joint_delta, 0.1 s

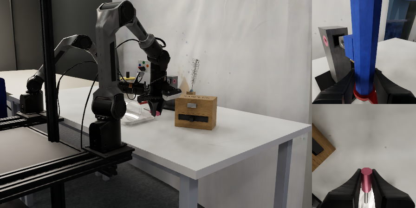R joints 5 92 -48 16 43 96, 278 -201 67, 11 19 -98, -99 11 -9, 18. L joints -24 131 -66 20 -54 -12, 513 42 89, 79 -59 -15, -59 -80 0, 32. Camera -523 -1103 349, 65 73 -20, 75 -66 0

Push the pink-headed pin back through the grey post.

R528480439480467510482 L502499501500504500468
